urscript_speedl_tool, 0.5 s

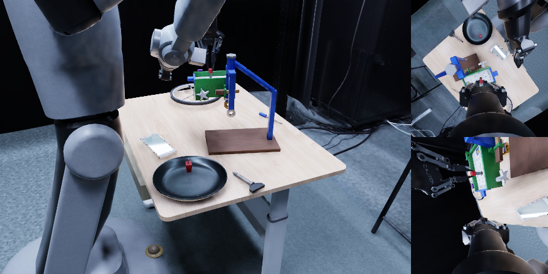R -142 396 1118, -23 56 80, -12 80 -59, 0. L 14 380 1130, 3 100 3, -96 2 28, 13. Camera 628, 0 49 87, 100 1 0

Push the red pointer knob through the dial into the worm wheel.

speedl(in_tool([0.000, 0.000, 0.000, 0.00, 0.00, 0.00]), a=5) # right
rq_move(255) # right
speedl(in_tool([0.002, 0.001, 0.011, 0.00, 0.00, 0.00]), a=5) # left
rq_move(255) # left
